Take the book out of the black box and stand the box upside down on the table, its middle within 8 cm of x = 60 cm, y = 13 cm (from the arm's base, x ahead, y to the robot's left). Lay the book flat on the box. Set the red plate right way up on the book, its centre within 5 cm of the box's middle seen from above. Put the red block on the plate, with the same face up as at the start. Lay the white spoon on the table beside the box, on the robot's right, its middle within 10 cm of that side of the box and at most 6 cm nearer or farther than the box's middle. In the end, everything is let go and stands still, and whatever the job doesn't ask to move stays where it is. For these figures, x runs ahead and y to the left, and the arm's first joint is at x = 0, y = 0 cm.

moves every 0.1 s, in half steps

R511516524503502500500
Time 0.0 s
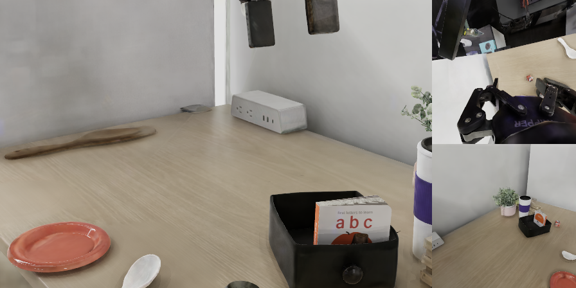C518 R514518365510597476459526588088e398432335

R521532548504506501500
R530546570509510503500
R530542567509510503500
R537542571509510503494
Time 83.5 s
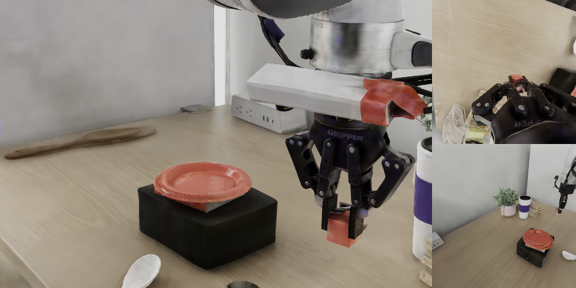C518 R533572400500600500421500561028e437447360

R494494497
hold
hold
R504504501
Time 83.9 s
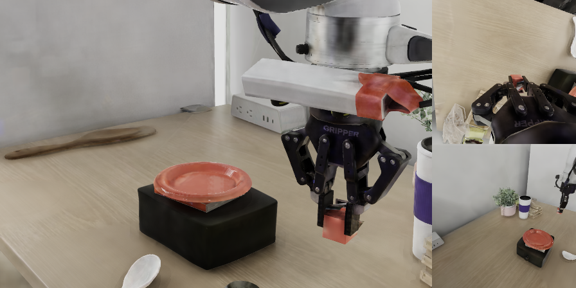C518 R532571400499600500421500561028e436446360

R504504501
R504502501
R504502501
R504502501
R504502501
R504502501
R504502501
R504502501
R504502501
R504502501
R503502503
R504502501
R488498527500502500490
R470494552500506500490
R452490573500508500490
R456490563500506500490
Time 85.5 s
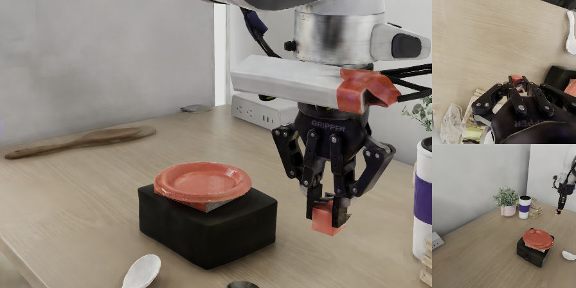C518 R529571406499600500422500563028e435447361

R452488562501508499490
R451484561501510499490
R444482565501510499490
R452482551501508499490
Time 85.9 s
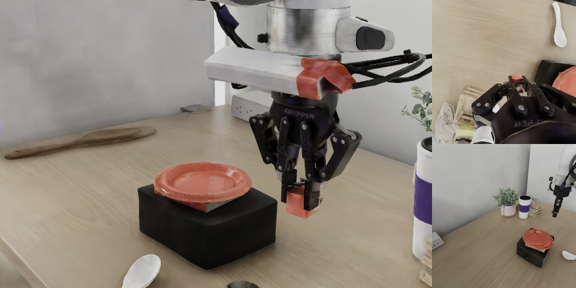C518 R523571417500600499425500566028e433447364

R448484555501508499490
R444484557500510500490
R438486565501510501490
R448486550501508501490
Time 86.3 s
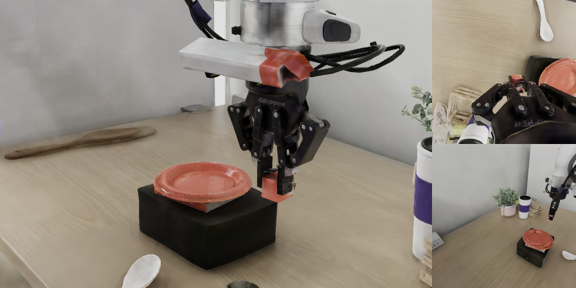C518 R516570427500600500428500569028e431446366

R448486552500508500490
R446486554500508500490
R441486565500510500490
R450488552500508500490
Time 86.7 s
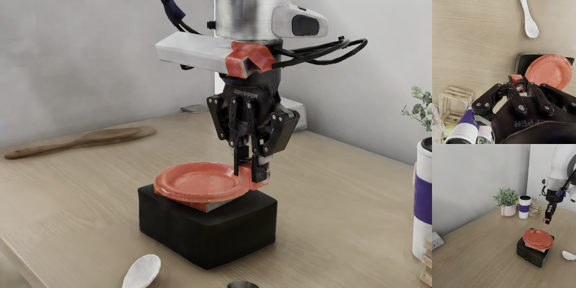C518 R509570436500600500431500572028e429446369

R451490555500508500490
R449492557500510500490
R445494567500510500490
R456494552500508500490
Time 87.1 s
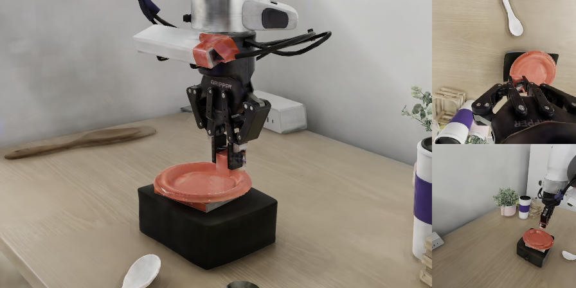C518 R502569445501600500434500575028e427446371

R458504553499508501490
R463512548499508501490
R466516548499508501490
R475514535
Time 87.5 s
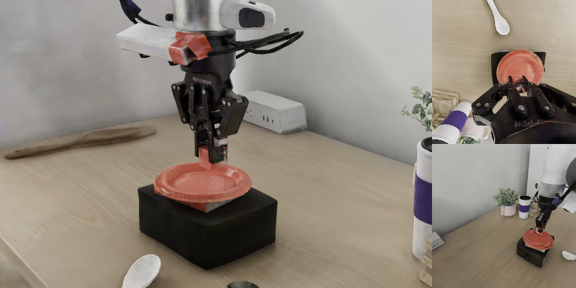C518 R496570453500600500436500577028e426448374

R485520522
R493526510
R497528506
R497528509
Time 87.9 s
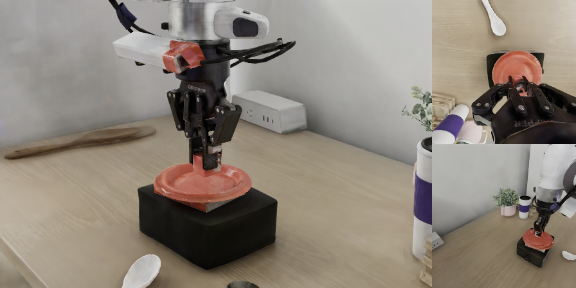C518 R495574454500600499437500578028e427449376

R499522510
R499520510
R499518510
R499520510
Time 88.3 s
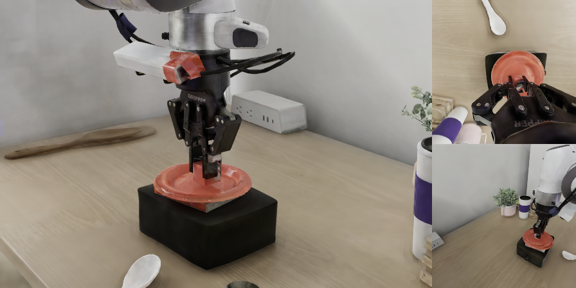C518 R495577454500600499437501578028e428450377

R499520510
R500514508503500500529
R499508507503500500529
R499508507503500500528
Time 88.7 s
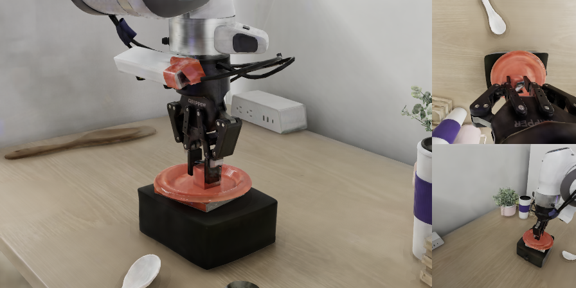C518 R495578454500600499437501578041e428451378

R499506507503500500520
R499504507503500500511
R499502507
R499502507
